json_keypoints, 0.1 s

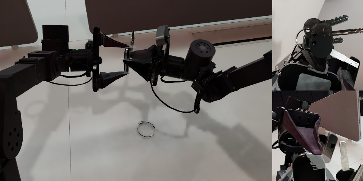R 412 15 202, 36 92 11, 92 -34 -20, 35. L 412 29 198, 4 -98 -19, 41 -16 90, 72. Camera -113 104 683, 64 -13 -75, -20 -98 0
{"right": {"points": [368.7, -95.9, 188.3, 387.0, 24.4, 207.3, 438.0, 5.7, 196.1]}, "left": {"points": [408.0, 146.9, 220.7, 430.9, 21.9, 239.5, 393.5, 36.2, 157.0]}}

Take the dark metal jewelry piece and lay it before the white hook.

{"right": {"points": [368.6, -95.7, 188.0, 403.5, 18.5, 203.5, 421.9, 11.7, 199.5]}, "left": {"points": [408.2, 146.9, 220.5, 434.4, 20.6, 246.7, 390.3, 37.5, 149.5]}}
